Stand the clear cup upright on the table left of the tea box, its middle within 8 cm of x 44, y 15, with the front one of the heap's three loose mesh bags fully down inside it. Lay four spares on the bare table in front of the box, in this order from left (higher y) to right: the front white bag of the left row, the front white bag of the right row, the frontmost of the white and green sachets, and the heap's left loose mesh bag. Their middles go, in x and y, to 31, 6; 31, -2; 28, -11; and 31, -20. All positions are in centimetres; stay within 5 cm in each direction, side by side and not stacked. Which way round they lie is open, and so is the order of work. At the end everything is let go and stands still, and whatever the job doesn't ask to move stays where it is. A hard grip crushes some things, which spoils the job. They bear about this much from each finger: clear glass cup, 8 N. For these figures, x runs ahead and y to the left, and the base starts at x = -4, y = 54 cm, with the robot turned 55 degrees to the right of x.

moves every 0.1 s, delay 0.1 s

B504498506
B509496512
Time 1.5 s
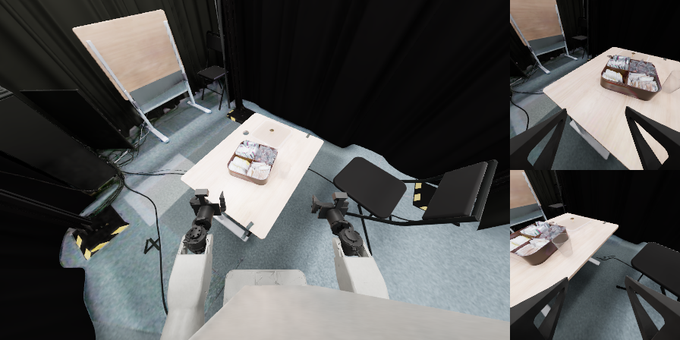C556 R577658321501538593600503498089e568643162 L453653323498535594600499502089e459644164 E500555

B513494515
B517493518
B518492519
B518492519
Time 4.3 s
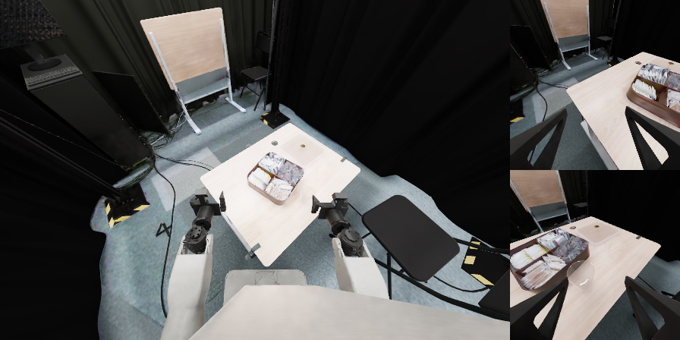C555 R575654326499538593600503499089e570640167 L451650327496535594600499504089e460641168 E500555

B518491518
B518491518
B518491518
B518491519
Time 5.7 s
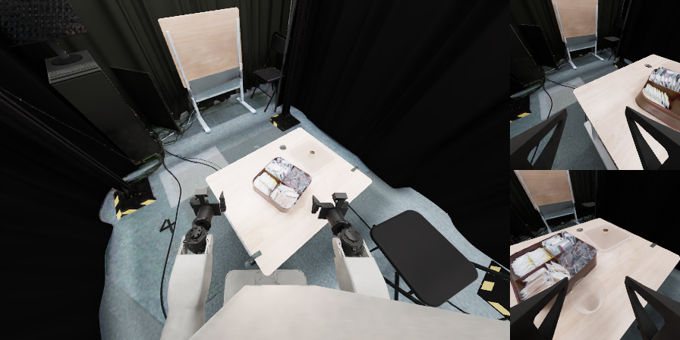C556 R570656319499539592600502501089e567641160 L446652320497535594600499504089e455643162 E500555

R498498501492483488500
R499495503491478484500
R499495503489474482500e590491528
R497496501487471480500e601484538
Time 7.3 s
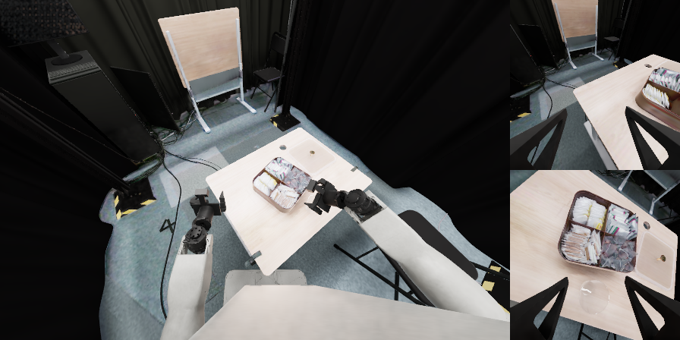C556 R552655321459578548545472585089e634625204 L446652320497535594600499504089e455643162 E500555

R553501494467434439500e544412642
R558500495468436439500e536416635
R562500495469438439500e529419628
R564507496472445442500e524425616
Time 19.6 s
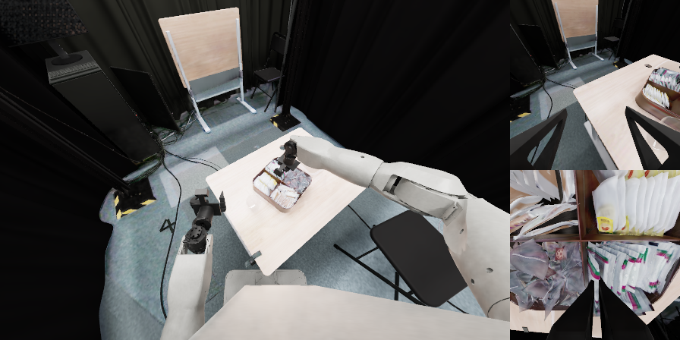C556 R535680366500600500424500566006e608597289 L446652320497535594600499504089e455643162 E500555

R500500500500500500505
R501494502
R503490504
R503480503
R502468503
R505456502
R509451499
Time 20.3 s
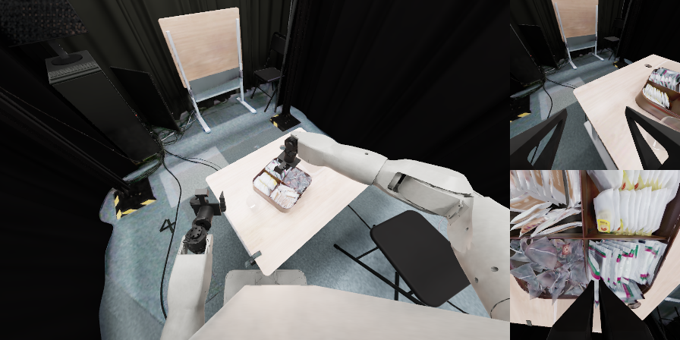C556 R535672366500600500424500565006e610594289 L446652320497535594600499504089e455643162 E500555

R523464485504502503500
R534481475505503504500
R534496476504503503500e542499470
R538506471503503503500e541502465
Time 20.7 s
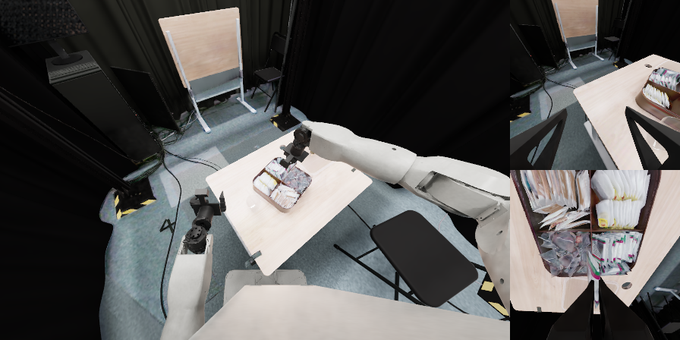C556 R541657362495600505425493566006e621588285 L446652320497535594600499504089e455643162 E500555

R530506474503502503500
R530503471503501504500
R528501476503502503500
R532500474504502503500
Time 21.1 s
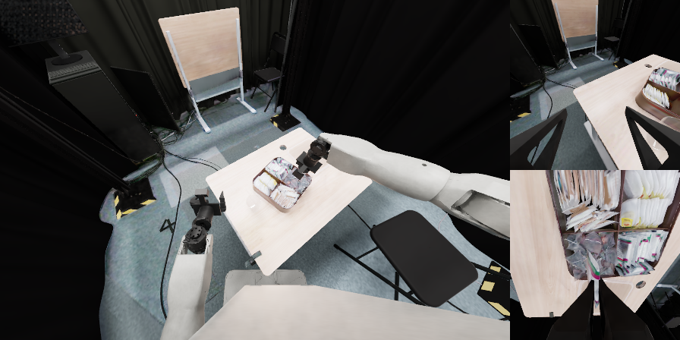C556 R552660351491599509427487567006e635588272 L446652320497535594600499504089e455643162 E500555

R529500478504502503500
R534502473504502503500
R530503475503502503500
R533506471504502504500
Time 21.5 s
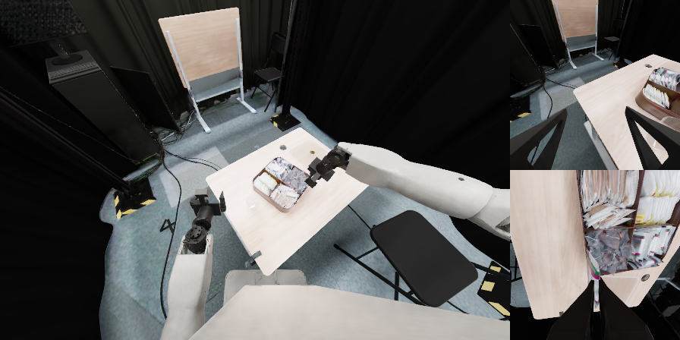C556 R562659343486598516429479567006e647585259 L446652320497535594600499504089e455643162 E500555

R536508470505503505500e528489452
R528508476503502503500e520493464
R521517481506503506500
R512523486512505511500
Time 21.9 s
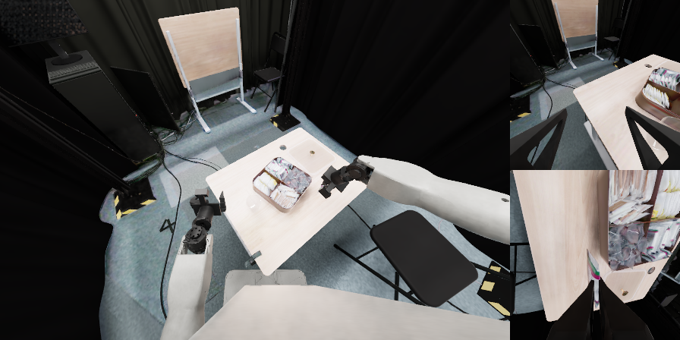C556 R573661335480595524433469568006e656581244 L446652320497535594600499504089e455643162 E500555

R509532488516506515500
R511543488516507516500
R509540490511506512500
R507532492506504507500
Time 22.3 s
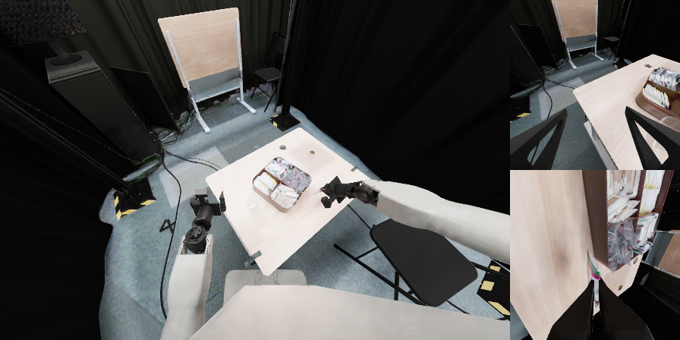C556 R575671333462580547448440561006e660581234 L446652320497535594600499504089e455643162 E500555

R502520497503502503500
R498511503
R498505503501500500529
R499503501500500500529
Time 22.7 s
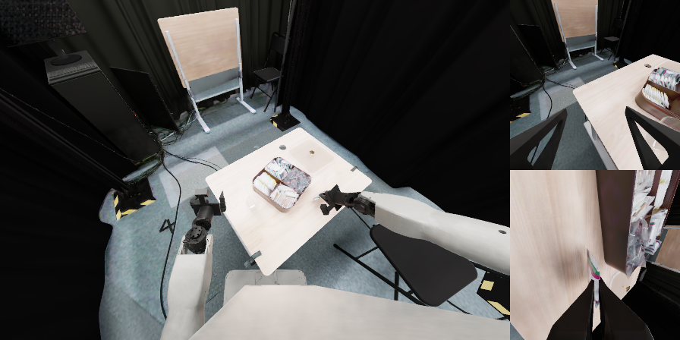C555 R584680334461577551453436561011e667584234 L455652325498535594600499502089e461643166 E500555

R501500501500500500519
hold
hold
hold
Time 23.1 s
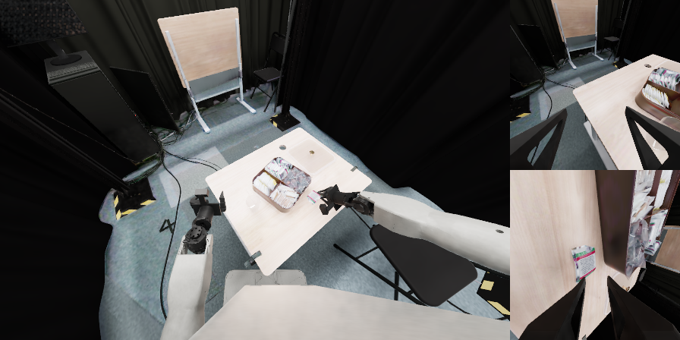C555 R583680335461577551453436561034e666585234 L455652325498535594600499502089e461643166 E500555

hold
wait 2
R500493500498499498500
R500485499497497496500
R496465502492493491500
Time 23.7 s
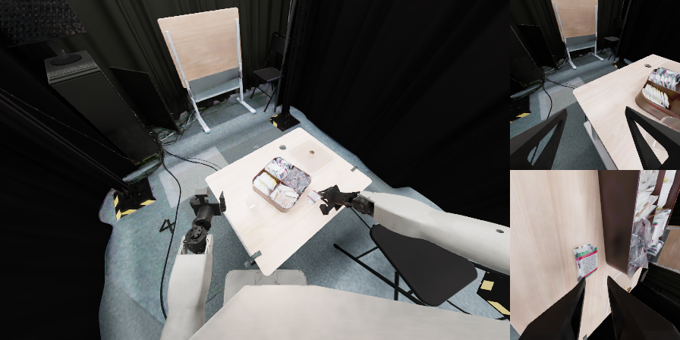C555 R584680334462579549452438562034e666584235 L455652325498535594600499502089e461643166 E500555

R493449505489490487500
R474447517491490487492
R457456522492491488492
R444478518493492492492
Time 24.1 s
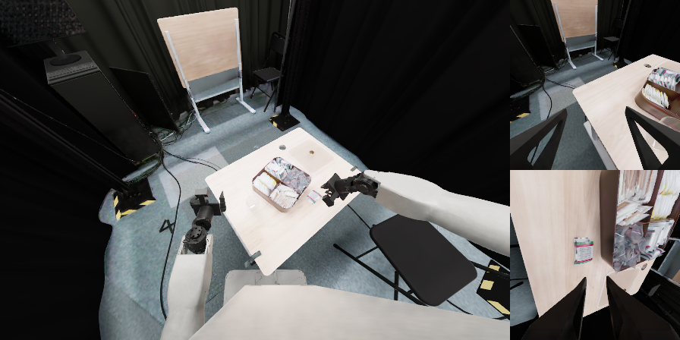C555 R582664336475592531435460564029e665581242 L455652325498535594600499502089e461643166 E500555

R447491513495493496500
R455498512495495496500e470525536
R465498511495496495500e472522530
R460499513495496495500
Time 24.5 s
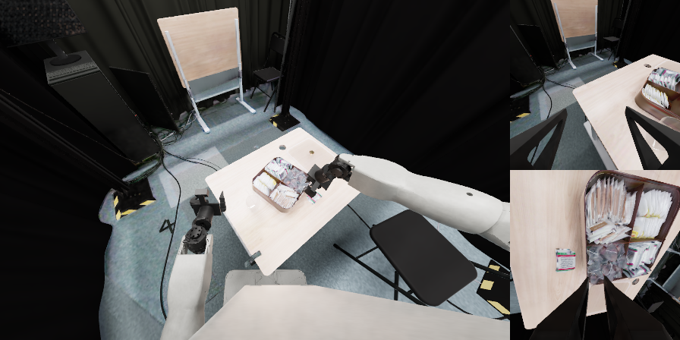C555 R563660341480596521426472561023e654589258 L454652325498535594600499502089e461643166 E500555

R461499510496496496500
R457497513496495496500
R462496513496496495500
R460496515496496495500
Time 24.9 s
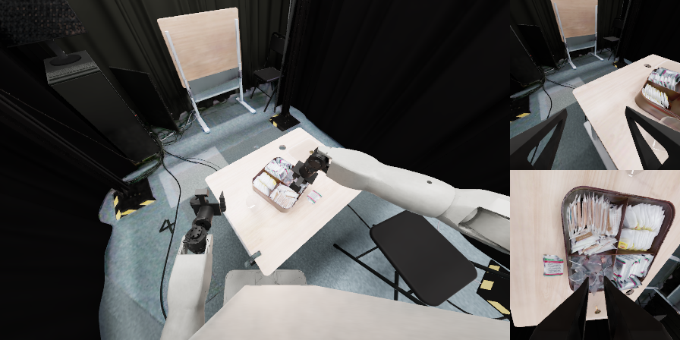C555 R550661345487598513422481559023e642595271 L454652325498535594600499502089e461643166 E500555

R461496512496496496500
R448495515494494494500
R447500515493494493500
R445504517493494492500e436505539
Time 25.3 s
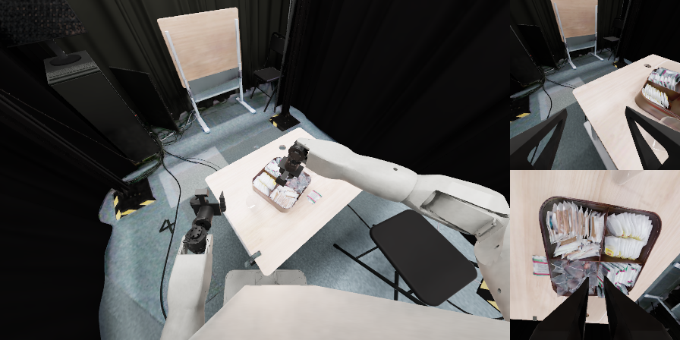C555 R536660350494600506418492556023e628598283 L454652325498535594600499502089e461643167 E500555

R457516511495495495500e450507526
R471527506498497498500e466509514
R487525502
R501523498
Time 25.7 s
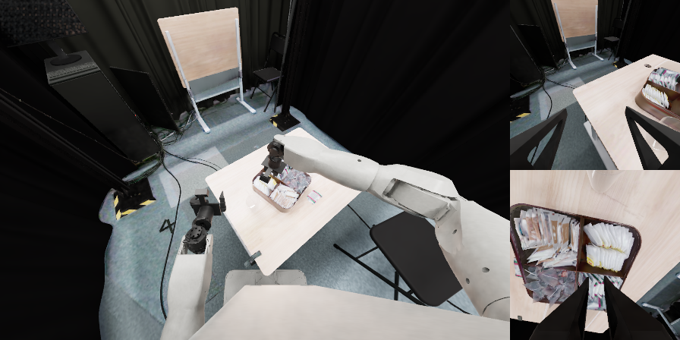C555 R522666354498600501414498552023e612600292 L454652325498535594600499503089e461643166 E500555

R504519500
R501515500
R500509499
R499504499
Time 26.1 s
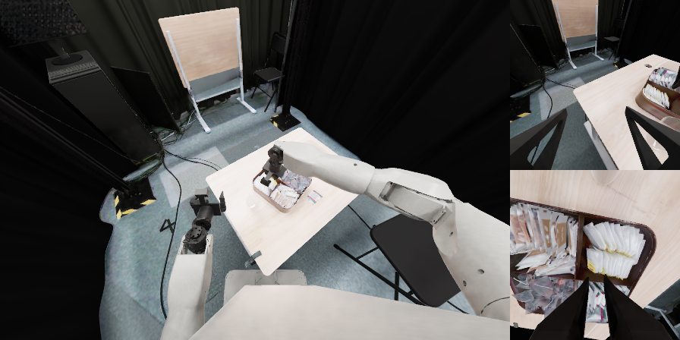C556 R515672350499600501414499552023e604601288 L446652320497535594600499504089e455643162 E500555

hold
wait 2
R498506500
R498512500
R499521498
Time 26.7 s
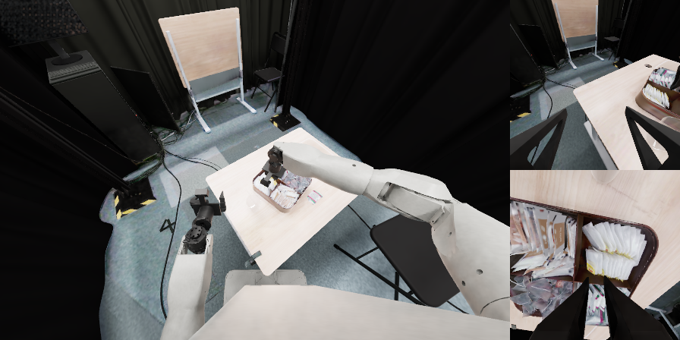C556 R515674351499600501414499552023e603602287 L446652320497535594600499504089e455643162 E500555

R499528497
R501524496
R502517496
R502510497
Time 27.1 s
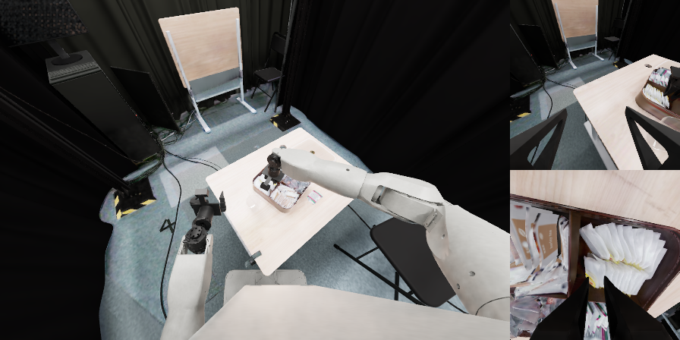C556 R515683350499600500414499552023e601605286 L446652320497535594600499504089e455643162 E500555

R502509498
R502505499
R502503499
R501503500500500499495
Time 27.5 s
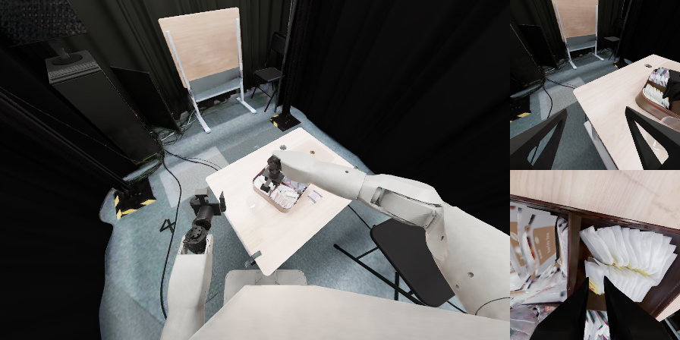C556 R515685350499600501414499551023e601606286 L446652320497535594600499504089e455643162 E500555

R501504500500500499495
R501503499500500499493
R502503499
R502503498499500499493
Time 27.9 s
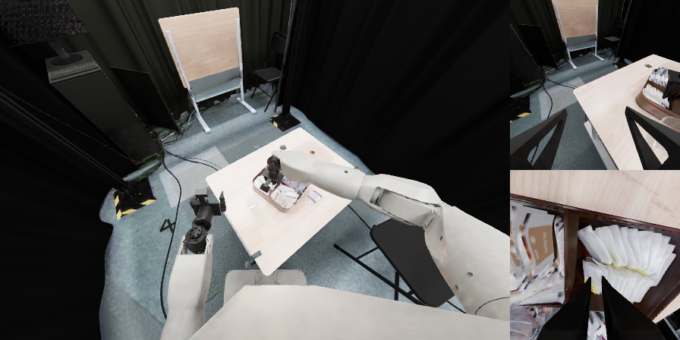C556 R515686350499600501414498551015e601606286 L446652320497535594600499504089e455643162 E500555

R502503498499500499494
R502502499500500500495
R502502498500500500495
R502502498499500500495
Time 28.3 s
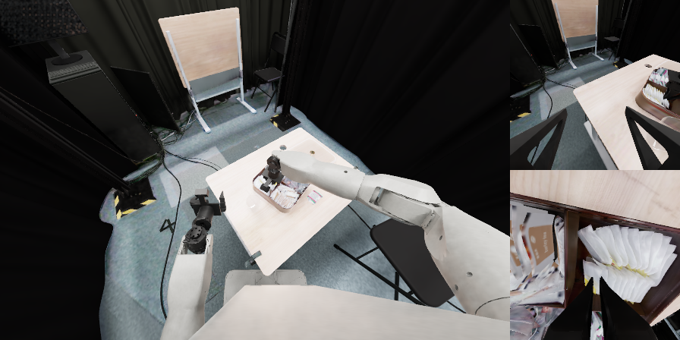C556 R515686350499600501414499551009e600606286 L446652320497535594600499504089e455643162 E500555

R500502498499500500495
R500502498500500500495
R501502499500500500495
R500502499500500500495
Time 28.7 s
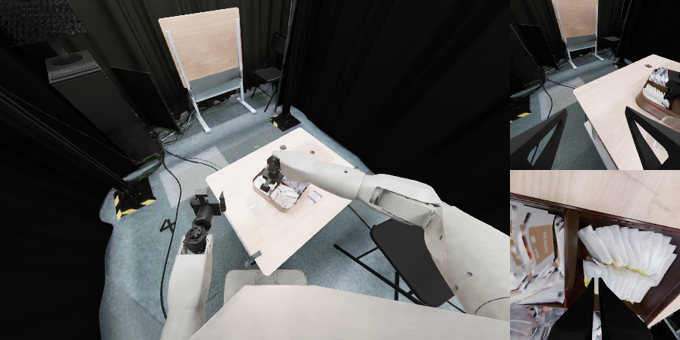C556 R515686350499600501414499551006e600606286 L446652320497535594600499504089e455643162 E500555

R500502499500500500506
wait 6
R502496501
R503491503
R503479503
R503467504
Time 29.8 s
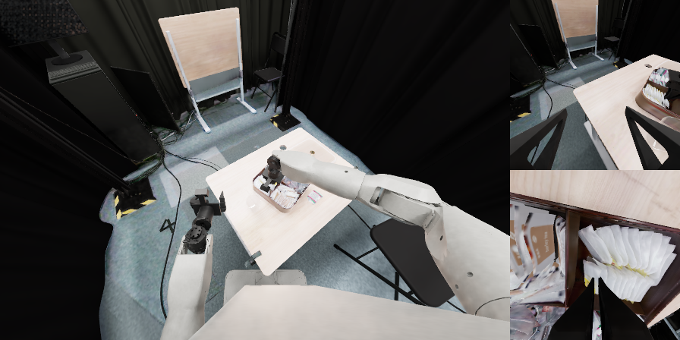C556 R515685350499600500414499551006e601606286 L446652320497535594600499504089e455643162 E500555

R501450505
R500437507
R510443500502502500500
R522458490501503499500
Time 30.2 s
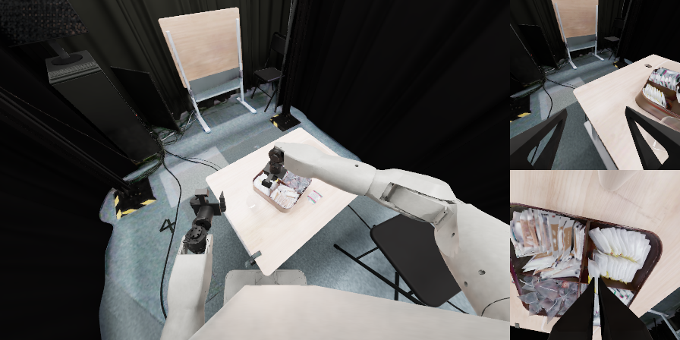C556 R516669348500600499414501551005e606601286 L446652320497535594600499504089e455643162 E500555

R541480475499504498500
R555496462498506496500
R562501456497507495500
R563500455497507496500e555481464
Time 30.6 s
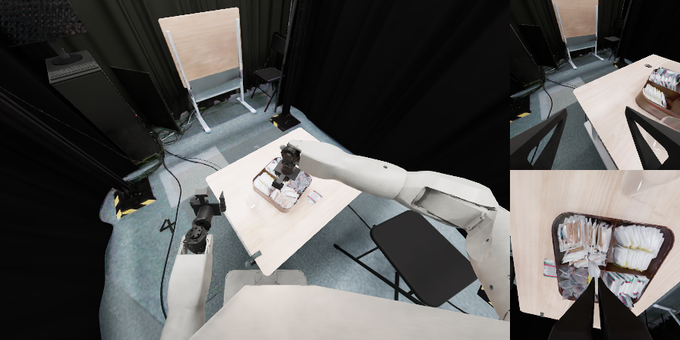C556 R531662338503600498417504556005e620596281 L446652320497535594600499504089e455643162 E500555

R555508461498507496500e546483467
R551516465498507496500e537488468
R533531481499506497500
R517545492500504498500
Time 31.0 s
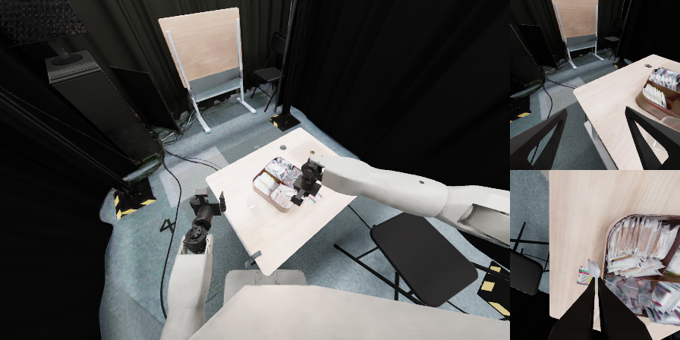C556 R552669322509599492423512562005e636593269 L446652320497535594600499504089e455643162 E500555

R502541497499502499500
R497529499
R495516504
R496507508
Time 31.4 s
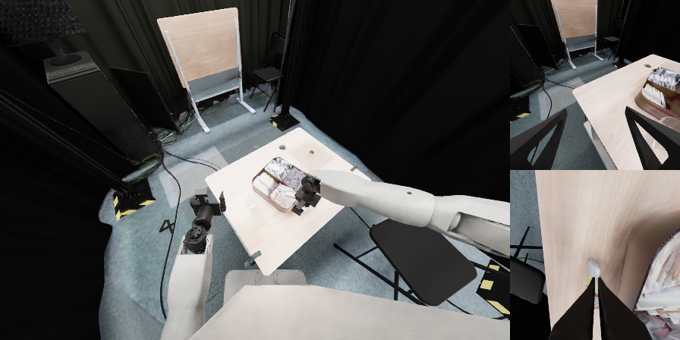C555 R564686321512599488426516565005e643598268 L454652325498535594600499502089e461643166 E500555

R497503509503501501514
R497500510503501502511
R500498506501500500506
R499495505
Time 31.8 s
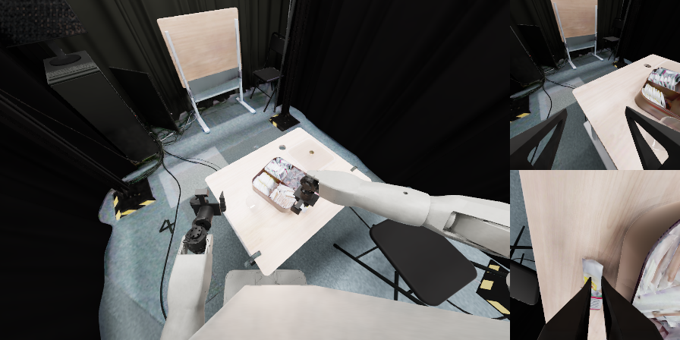C555 R563688323510599491426514566015e642599268 L454652325498535594600499502089e461643166 E500555

R498495505
R498495505
R498496504
R499497502
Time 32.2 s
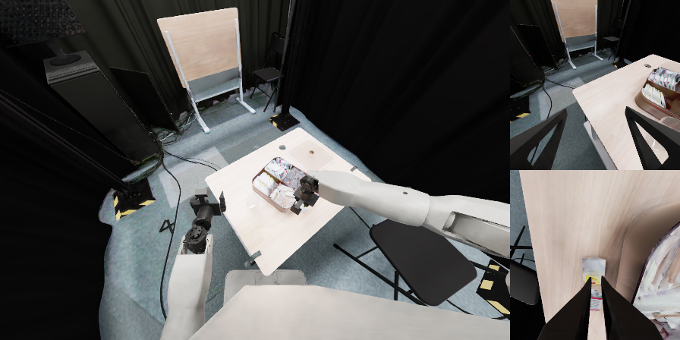C555 R562688323510599490426514566015e641599269 L454652325498535594600499502089e461643166 E500555

R500498501
R500498502
R500499502
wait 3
R500493500501499501500
R500486500501497501500
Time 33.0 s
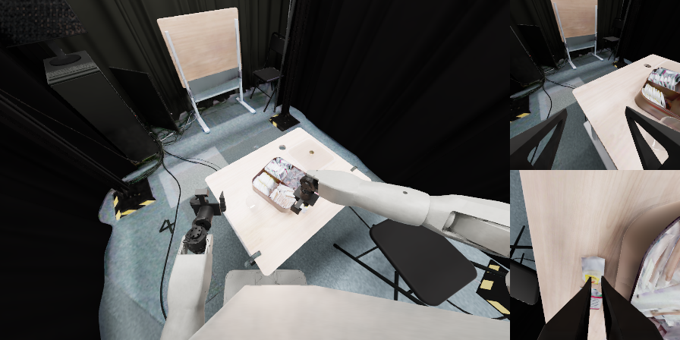C555 R562687324510599491426514565015e642598269 L454652325498535594600499502089e461643166 E500555

R500468500501492502500
R502454502501489502500
R493447508502485503509
R483447513503483504509
